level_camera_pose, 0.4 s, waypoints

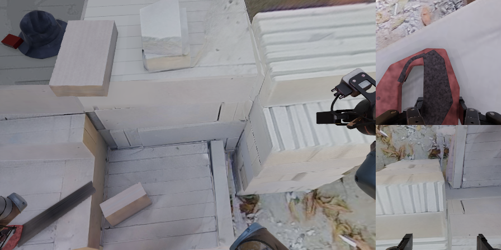R 375 555 322, 0 88 47, -100 1 -2, 88. L -817 1277 130, -6 99 -8, -91 -2 42, 50. Camera 1480, 1 88 48, 100 -2 0
R594639331500588547400501498088 L296819283494599492409498542050

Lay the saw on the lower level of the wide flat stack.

L296820283493599492409497542011
